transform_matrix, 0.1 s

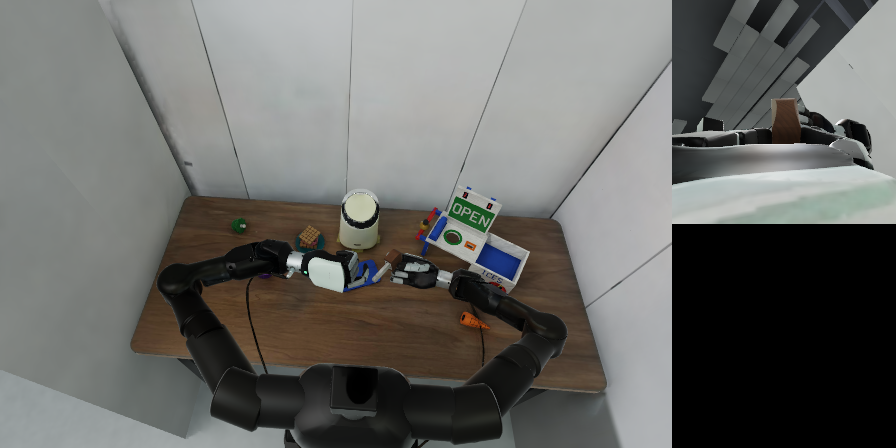R 389 -100 227, -27 54 80, 63 72 -28, 23, tips -42 134 169, -41 182 164, -32 123 100, -54 126 97, -74 129 93. L 355 -9 276, 60 -68 -43, -65 -72 23, 19, tips 10 134 177, 13 174 173, 16 127 110, 35 129 106, 53 131 102. Camera -137 25 1165, 57 4 -82, 6 -100 0
right matrix: 0.725 0.635 -0.267 0.389 -0.431 0.720 0.543 -0.100 0.537 -0.279 0.796 0.227; gripper: 0.023; thumb: -0.042 0.134 0.169; index: -0.041 0.182 0.164; middle: -0.032 0.123 0.100; ring: -0.054 0.126 0.097; little: -0.074 0.129 0.093
left matrix: 0.470 -0.652 0.596 0.355 -0.143 -0.722 -0.677 -0.009 0.871 0.233 -0.432 0.276; gripper: 0.019; thumb: 0.010 0.134 0.177; index: 0.013 0.174 0.173; middle: 0.016 0.127 0.110; ring: 0.035 0.129 0.106; little: 0.053 0.131 0.102

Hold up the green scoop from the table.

right matrix: 0.695 0.670 -0.259 0.396 -0.422 0.672 0.608 -0.113 0.582 -0.314 0.750 0.226; gripper: 0.000; index: -0.041 0.181 0.164; middle: -0.032 0.123 0.099
left matrix: 0.516 -0.587 0.624 0.373 -0.096 -0.763 -0.639 0.010 0.852 0.270 -0.450 0.267; gripper: 0.033; thumb: 0.010 0.131 0.178; index: 0.013 0.177 0.174
